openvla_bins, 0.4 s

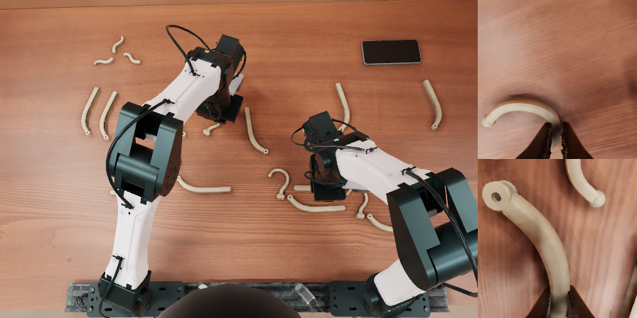R 191 65 938, 3 32 95, 3 95 -32, 11. L -44 -100 999, 3 32 95, 94 30 -13, 8. Camera 930, -3 -31 -95

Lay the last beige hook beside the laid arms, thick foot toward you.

125 115 116 135 125 127 0 127 116 99 136 128 117 0
